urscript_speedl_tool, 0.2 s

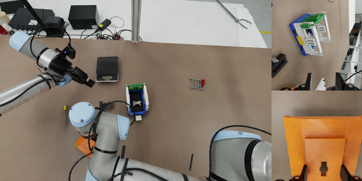R -206 668 20, -14 97 -21, 84 1 -54, 58. L -198 513 254, 80 50 -34, 46 -86 -20, 44. Camera 725, 3 92 40, 100 -3 0

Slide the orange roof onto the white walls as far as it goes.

speedl(in_tool([0.000, 0.000, -0.004, 0.00, 0.00, 0.00]), a=5) # right
rq_move(204) # right
speedl(in_tool([0.000, 0.000, 0.000, 0.00, 0.00, 0.00]), a=5) # left
rq_move(127) # left
